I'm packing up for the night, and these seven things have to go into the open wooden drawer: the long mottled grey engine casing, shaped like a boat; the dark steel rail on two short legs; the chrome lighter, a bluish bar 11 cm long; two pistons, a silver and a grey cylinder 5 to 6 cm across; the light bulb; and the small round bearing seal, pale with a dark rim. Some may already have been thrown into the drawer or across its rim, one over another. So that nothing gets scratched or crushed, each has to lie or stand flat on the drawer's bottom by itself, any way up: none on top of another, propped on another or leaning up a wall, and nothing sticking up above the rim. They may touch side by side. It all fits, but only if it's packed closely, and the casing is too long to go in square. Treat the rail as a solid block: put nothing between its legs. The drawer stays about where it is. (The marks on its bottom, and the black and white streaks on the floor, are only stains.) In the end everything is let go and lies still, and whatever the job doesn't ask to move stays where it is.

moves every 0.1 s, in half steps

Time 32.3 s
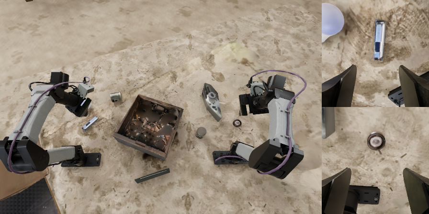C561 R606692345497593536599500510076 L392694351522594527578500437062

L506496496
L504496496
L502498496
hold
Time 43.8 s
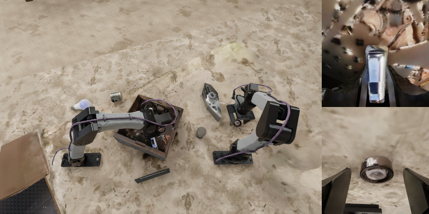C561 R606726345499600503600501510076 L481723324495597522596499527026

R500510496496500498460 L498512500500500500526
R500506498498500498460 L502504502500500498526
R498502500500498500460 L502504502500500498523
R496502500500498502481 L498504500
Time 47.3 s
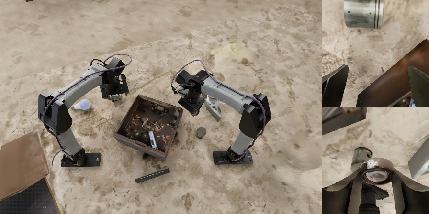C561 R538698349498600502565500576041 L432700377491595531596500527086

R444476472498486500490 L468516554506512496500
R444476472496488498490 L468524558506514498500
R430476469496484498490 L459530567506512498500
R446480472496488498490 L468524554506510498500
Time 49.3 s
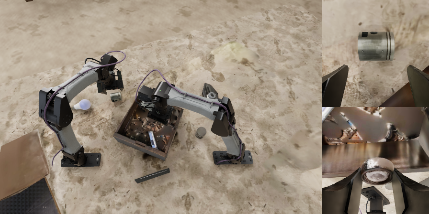C561 R502697337497600502543500590041 L424705388493594535598499520086

R507484492
R509482493
R508482495
R508484495
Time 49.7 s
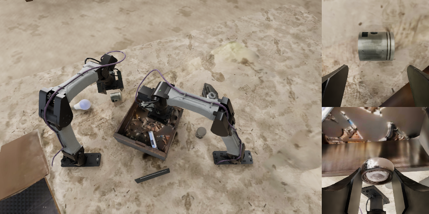C561 R503696336497600501543500590041 L424705388493594535598499521086

R506486494
R506492496
R504496498
hold
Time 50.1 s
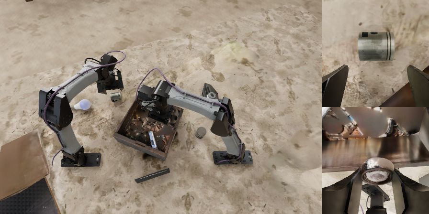C561 R503694336498600501543500590041 L424705388493594535598499521086

hold
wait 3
R492520503504498504490
R483540507505496508490
R483564507505496508490
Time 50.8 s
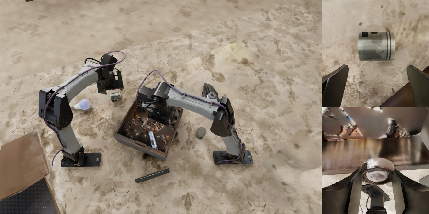C561 R504698336500600500543500590041 L424705388493594535598499521086

R483574509505496510490
R479574510507496513490 L500520500486496495500
R477574512507496515490 L502540498471494490500
R479568512507498515490 L502568502475494490500
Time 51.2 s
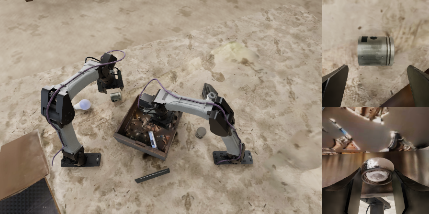C561 R505711335502600499543500590041 L423708391494595531597498523086

R485566513507498515490 L504586498481496492500
R485546511507498513490 L507562488490500495500
R489538509507496513490 L511556489494500496500
R489534507505496510490 L509556491
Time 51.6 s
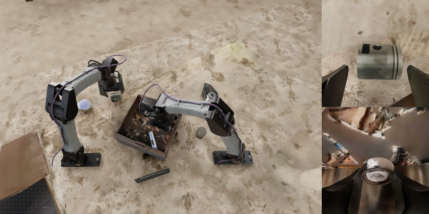C561 R505718335500600500543500590041 L423716390494597525597499524086

R502538502504496506490 L509552487494500498500
R506534498502496502490 L510548481490502497500
R502524500 L511534485492502497500
R498514502504496504490 L511524485494502498500
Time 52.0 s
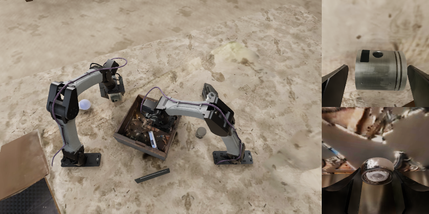C561 R506722334501600499543500590041 L422721390494597525597500524086

R496512504504496506490 L509518485494502498500
R498512504504496504490 L509520485492500497500
R498510504 L507520483492500497500
R498508504504496504490 L509518483492502497500
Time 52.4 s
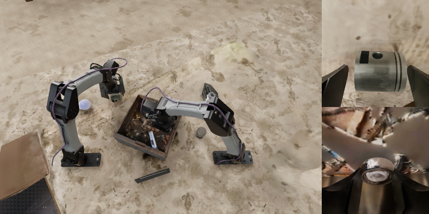C561 R506723335500600500543500590041 L423721390494597525597500524086

R498506504502496504518 L507516485494500498460
R498502504502498504518 L505510490496500498460
R498500504502498502516 L502506494498500500472
R501500508 L498504496498500502481
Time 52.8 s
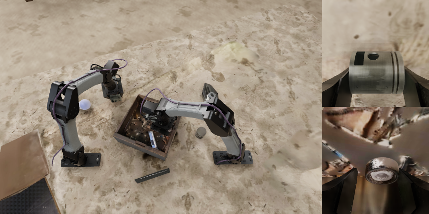C561 R506724333499600498542502591057 L423723389496597523597499524063

R503500510 L498504496498500502481
R503500510 L500504496498500500481
R503500508 L500504496
R514452503502500496500 L500458494
R524404498499500492500 L498414494
R522358500501500492500 L505370490
R520320500 L513334489504502498490
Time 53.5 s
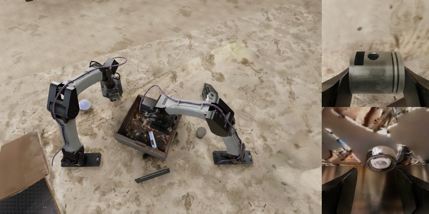C561 R506718333501600497541502591058 L423719388495598520597501524063

R524354496 L511362489506504498490
R536360497502504496500 L522368454504508498490
R542366501502506496500 L532370426504512498490
R561390515504516500529 L543372415506516498490
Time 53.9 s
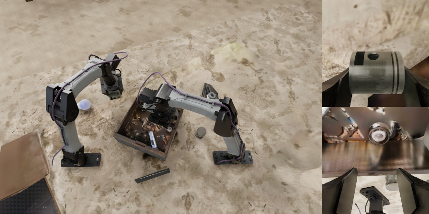C561 R504696336495600500542502591063 L428705382495598517598502520063

R585418523508524505529 L548374419510518495490
R611452521506528502518 L542386425512516495490
R583468512506522502500 L522410452510508495490
R561484519510524507500 L520420449510510497490
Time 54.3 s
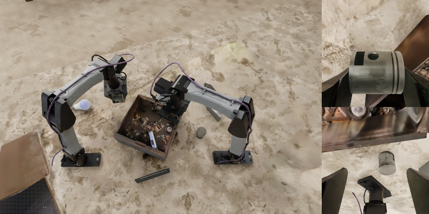C561 R519690339494600502552501585086 L436696371497598518599501511063

R554498524511526511500 L524424444510512497490
R568508529513532513500 L533418432510516495490
R548496530513528513500 L524424446512512495490
R540492533515528515500 L520430443510512495490
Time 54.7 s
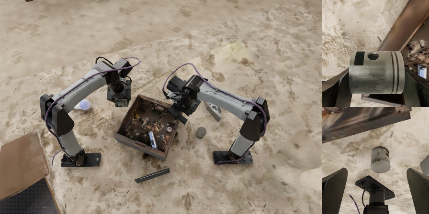C561 R530693342493600505562501578086 L443691363499598519600500502063

R538496533517530515500 L523438438510514497490
R556506530515532513500 L528442426508518497490
R542496527513528511500 L519446439508514497490
R536492531515528513500 L515454439508514497490
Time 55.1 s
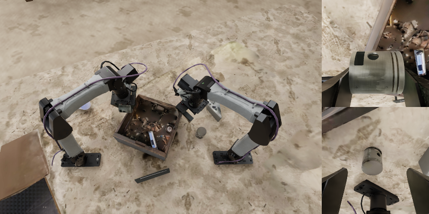C561 R538696345490599509572501570086 L450689353502598519600499492063

R536496533517530513500 L517460437508516499490
R552504530515534511500 L524462426508520497490
R538496527513528511500 L518460443510516497490
R534494531515528511500 L516464447510514495490
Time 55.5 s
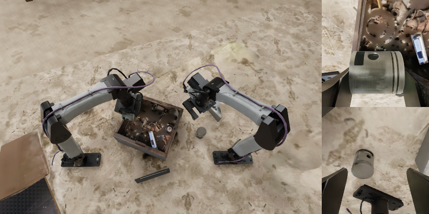C561 R546699348488598515580501560086 L456689342503598517598500482063

R538496531517528511500 L518468445510516495490
R552502532517534509500 L525474436510520495490
R536494527515528507500 L522470452513516493490
R532494531515528507500 L525470456513514491490
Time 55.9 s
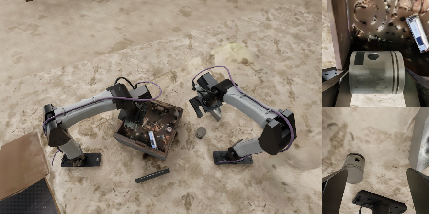C561 R554701351488597520587501549086 L460691332503599515596502471063

R536496533517530509500 L531470458513514489490
R552502534517536509500 L540474449513518487490
R538494529515528507500 L531472460513516489490
R538494533517528507500 L517472485513508489490
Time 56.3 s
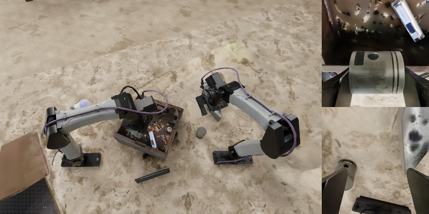C561 R561703353489596525593501536086 L466692322505599516593501462063

R539496535517530507500 L503468508511500491490
R548500534517534507500 L499470518511496491490
R532492529516526505500 L499468516511498491490
R522490528516522505500 L499468518511498491490
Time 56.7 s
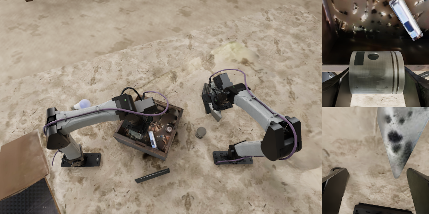C561 R568706356491595530597501525086 L466692322506598516592501462063

R522488528516520505500 L499470516511498491490
R526490526516522505500 L501472512509498491490
R522490524514520503500 L501478508507500492490
R516488523514518503500 L504488504
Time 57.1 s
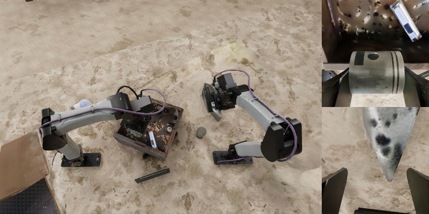C561 R572707358493594533598502517086 L465688323508598520593500463063

R514488523514516503500 L504496502
R518488521514516503500 L504498500
R518486521514516503500 L504498500
R514484521512514503500 L504498500
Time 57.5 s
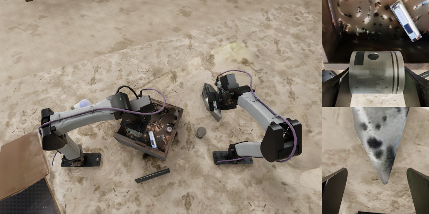C561 R574708359494594535599502513086 L465688323509597521593500463063

R509484519512512503500 L504498500
R503484516510510501500
R501484514510508501500
R501484512510508501500
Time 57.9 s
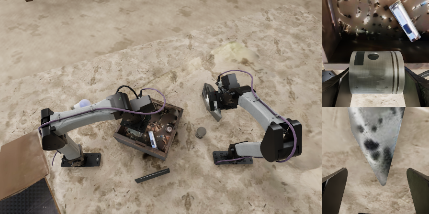C561 R575708359494593535599502511086 L465688324509597521593499463063

R499484512510506501500
R499486510508506501500
R499490508506504500500
R500494506
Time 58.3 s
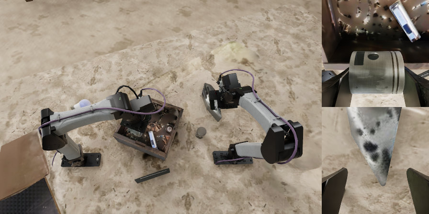C561 R575706361495592539600502508086 L465688324509597521593499463063

R500496504
R500496502
R500496502
hold
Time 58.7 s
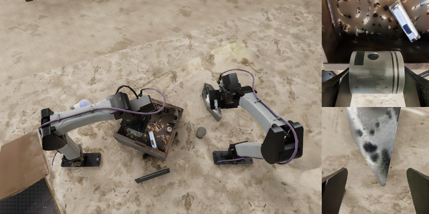C561 R575706361495592540600502507086 L465688324509597521593499463063

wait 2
R497518510504500496500
R494536520507500492500
R493556515504500494500 L510520503500500496490
R493572508 L518540505503500492490
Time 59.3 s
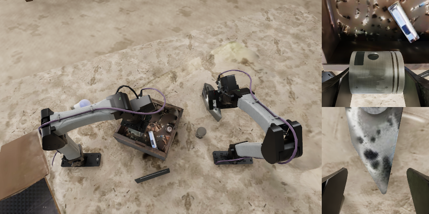C561 R575710363497590543600500508086 L467688324511597521593498463063

R498580504 L516564505502500494490
R500578504494502500500 L504582500
R496558520 L502584500
R495540534494500500500 L504584500
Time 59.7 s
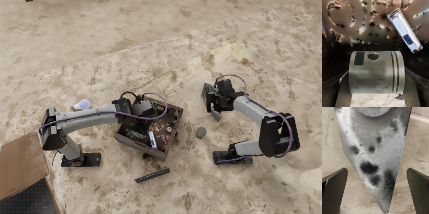C561 R575719363498591541600499507086 L467699324511597522593498463063

R493524544 L504584500
R490512549 L502580498
R492500548 L500564498500500500490
R495502542 L500556494
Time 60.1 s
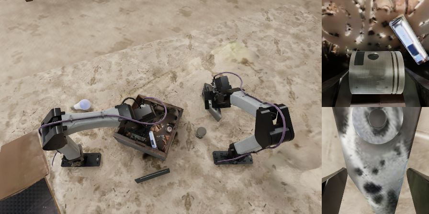C561 R573720369498591541600499507086 L468708325513597522593496463063

R495508534 L499554492
R495510534 L493560487498500506490
R496510524 L489554489497500508490
R498508522 L489548489497500508490
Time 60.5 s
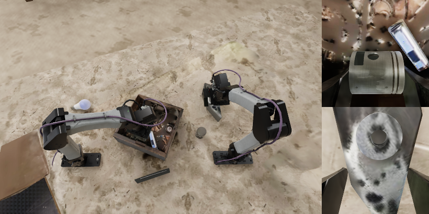C561 R573720373498591541600499507086 L468712325514596523593495463063

R499510518 L489544489497500508490
R498510522 L487546487497500510490
R498512520 L485548485497500510490
R499510518 L479548484495500512490
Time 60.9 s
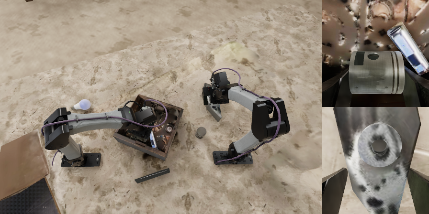C561 R572720376498591541600499507086 L469715325514596523593495463063

R499512516 L475546484495498512490
R499512512 L477542486495498512490
R499512508 L479536486495498512490
R502512506 L481532489497498510490
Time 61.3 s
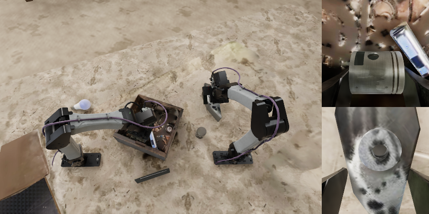C561 R572720377498591541600499506086 L468716324513597522593496463063

R502512506 L481530487497498510490
R500512506 L481530487497498510490
R500512506 L479530488497498510490
R500510504 L481526489497498508490
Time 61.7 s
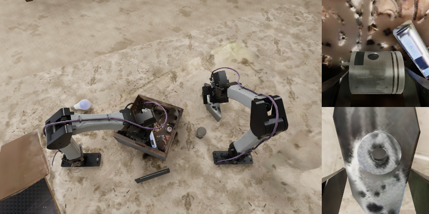C561 R573721377499592540600499506086 L467719323511597521593498463063

R500506502 L488516495498498506490
L494508498
L494508498
L494508498
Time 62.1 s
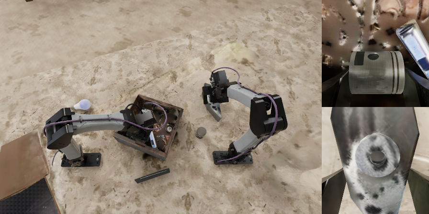C561 R573721378499592540600498507086 L466719323510597521593498464063

L494508498
R498500498500500500468 L494506498500500502522
R498500500500500500468 L494506498500500502522
R498500500500500500477 L494506498500500502519
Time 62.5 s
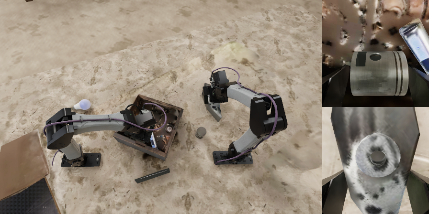C561 R573721378499592540600498507079 L465720323509597521593499464084

R498500500500500500476
R498500500500500500476 L504496502
L504496502
L504496502
R498452498 L492450497498502504500
R500404498 L480404494497502510500
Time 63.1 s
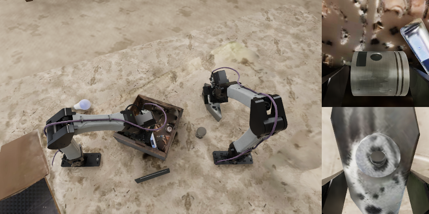C561 R573720377499593538600498507079 L465719323508597521593500464084

R496360496 L486362493500504506500
R492328501508498503490 L486338493
R494358500512498503490 L477378488502504504473
R471366480510484503490 L483396465504516498473
